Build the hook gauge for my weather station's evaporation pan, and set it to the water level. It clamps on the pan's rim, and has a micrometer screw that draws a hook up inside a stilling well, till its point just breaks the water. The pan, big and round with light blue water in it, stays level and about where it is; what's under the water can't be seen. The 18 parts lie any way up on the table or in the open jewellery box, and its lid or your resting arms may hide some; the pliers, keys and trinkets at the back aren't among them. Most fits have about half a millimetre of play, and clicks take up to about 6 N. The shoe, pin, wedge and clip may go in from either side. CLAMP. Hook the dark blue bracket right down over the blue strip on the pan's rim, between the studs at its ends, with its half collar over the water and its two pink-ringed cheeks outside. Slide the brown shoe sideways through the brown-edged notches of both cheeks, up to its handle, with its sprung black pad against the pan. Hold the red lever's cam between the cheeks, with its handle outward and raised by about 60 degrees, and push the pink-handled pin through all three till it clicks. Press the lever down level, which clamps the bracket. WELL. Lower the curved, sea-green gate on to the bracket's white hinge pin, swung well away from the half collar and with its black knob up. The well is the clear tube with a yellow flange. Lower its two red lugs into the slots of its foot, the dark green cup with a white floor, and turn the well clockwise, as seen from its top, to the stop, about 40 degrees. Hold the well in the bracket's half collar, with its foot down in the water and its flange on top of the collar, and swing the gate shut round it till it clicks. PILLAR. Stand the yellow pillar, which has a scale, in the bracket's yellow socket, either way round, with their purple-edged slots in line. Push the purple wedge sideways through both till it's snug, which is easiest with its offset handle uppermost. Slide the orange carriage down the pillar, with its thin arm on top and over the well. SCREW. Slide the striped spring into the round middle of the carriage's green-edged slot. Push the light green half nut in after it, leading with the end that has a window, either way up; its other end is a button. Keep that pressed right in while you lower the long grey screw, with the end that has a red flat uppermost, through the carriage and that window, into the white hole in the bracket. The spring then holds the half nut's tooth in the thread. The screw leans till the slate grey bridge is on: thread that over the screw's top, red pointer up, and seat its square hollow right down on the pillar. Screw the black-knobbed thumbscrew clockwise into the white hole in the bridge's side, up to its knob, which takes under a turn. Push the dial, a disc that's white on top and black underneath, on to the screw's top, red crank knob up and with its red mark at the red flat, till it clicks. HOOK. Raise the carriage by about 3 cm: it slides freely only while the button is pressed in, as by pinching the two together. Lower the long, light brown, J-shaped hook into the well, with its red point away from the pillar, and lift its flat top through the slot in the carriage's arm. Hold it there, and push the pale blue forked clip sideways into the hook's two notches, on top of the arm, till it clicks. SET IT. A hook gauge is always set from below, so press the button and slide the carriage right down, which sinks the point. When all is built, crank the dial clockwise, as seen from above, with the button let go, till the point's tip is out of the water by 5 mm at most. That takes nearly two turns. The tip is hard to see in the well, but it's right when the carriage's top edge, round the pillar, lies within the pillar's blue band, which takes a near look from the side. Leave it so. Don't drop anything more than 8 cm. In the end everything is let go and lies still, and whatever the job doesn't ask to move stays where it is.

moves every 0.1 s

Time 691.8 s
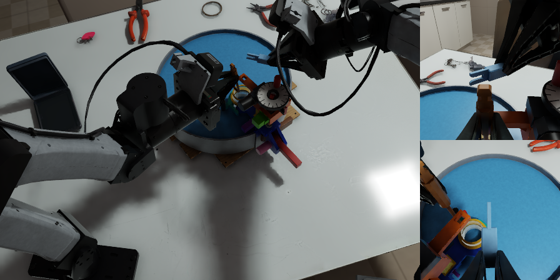C562 R517635366424562520522495597011 L501636359575513565565503424011

L499504497
hold
hold
hold
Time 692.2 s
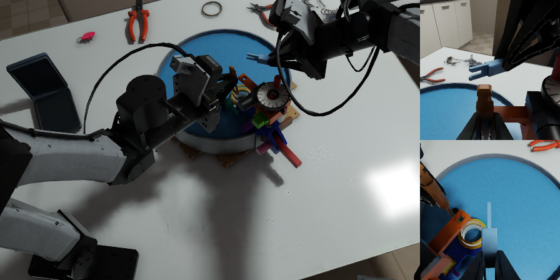C562 R517635366424562520522495597011 L500637358575513565565503424011

hold
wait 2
L500502500504501495490
L499503501507501491490
L501518501503502495490
